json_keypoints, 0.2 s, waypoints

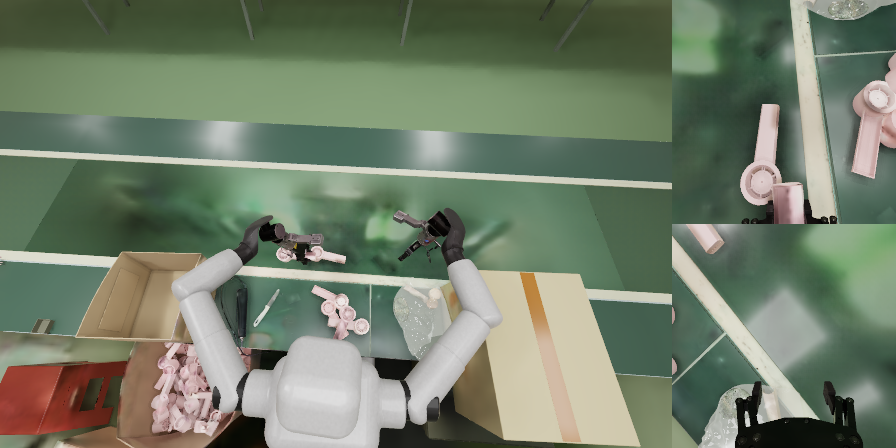R 505 -305 136, -7 28 -96, 73 -64 -24, 71. L 485 112 105, -1 -45 -89, -100 5 -1, 33. Camera 72 -28 1256, 44 2 -90, 5 -100 0
{"right": {"points": [513.3, -338.5, 250.5, 471.5, -276.3, 146.4, 537.7, -334.2, 124.6]}, "left": {"points": [486.7, 166.7, 212.1, 459.0, 113.6, 104.9, 511.7, 110.7, 105.6]}}

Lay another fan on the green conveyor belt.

{"right": {"points": [513.3, -338.8, 250.4, 471.5, -276.5, 146.3, 537.6, -334.4, 124.5]}, "left": {"points": [509.5, 189.3, 204.3, 495.6, 139.9, 95.4, 515.6, 139.1, 95.1]}}
